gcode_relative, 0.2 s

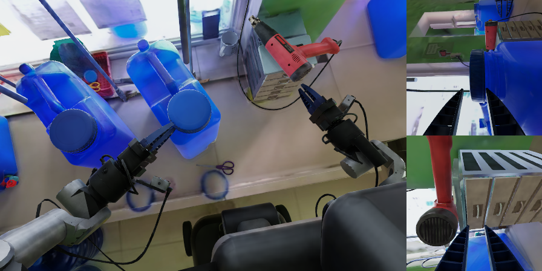R 435 -244 257, 93 33 -14, -14 -5 -99, 24. L 341 205 416, 55 -83 0, 0 0 -100, 36. Camera 165 149 1022, 23 -4 -97, -19 -98 0

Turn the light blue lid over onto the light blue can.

T1 G91 G1 X0.0 Y0.0 Z0.0 A0.0 B0.0 C0.0 S24.0
T2 G91 G1 X-16.5 Y24.9 Z8.4 A3.3 B2.0 C0.2 S37.6
